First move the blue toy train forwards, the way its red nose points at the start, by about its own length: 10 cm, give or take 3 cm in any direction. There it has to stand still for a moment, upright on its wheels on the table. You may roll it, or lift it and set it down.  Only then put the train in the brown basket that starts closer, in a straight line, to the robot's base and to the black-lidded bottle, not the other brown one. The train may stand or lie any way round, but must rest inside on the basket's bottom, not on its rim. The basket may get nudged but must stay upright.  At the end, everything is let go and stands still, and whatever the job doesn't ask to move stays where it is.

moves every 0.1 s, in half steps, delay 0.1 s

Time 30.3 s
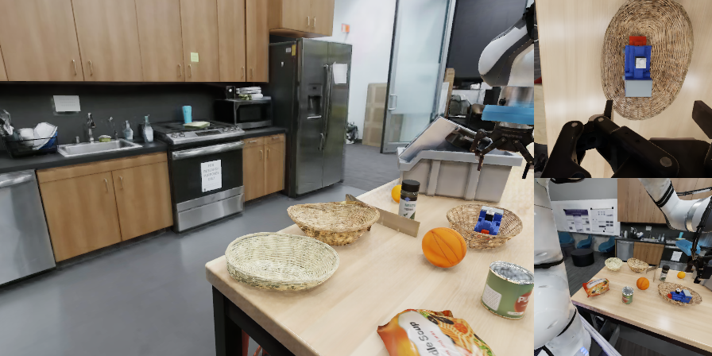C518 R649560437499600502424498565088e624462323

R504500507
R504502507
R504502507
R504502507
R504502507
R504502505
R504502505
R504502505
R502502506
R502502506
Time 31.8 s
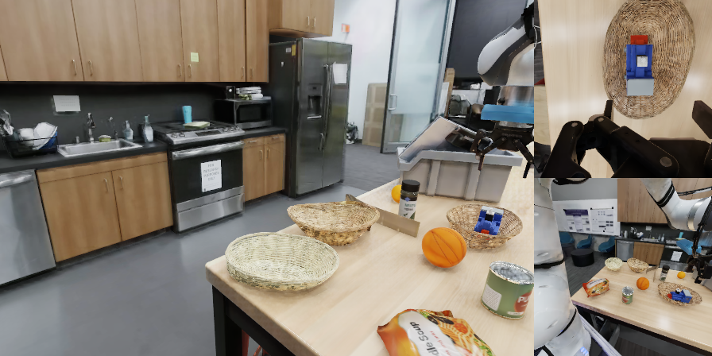C518 R650560438499600500425499566088e624463324

hold
hold
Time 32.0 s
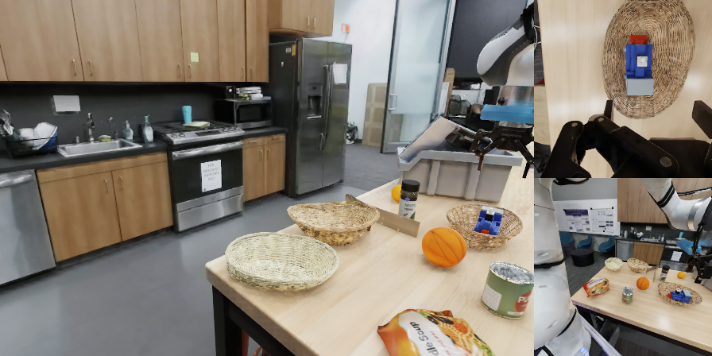C518 R650560438499600500425499566088e624463324

done
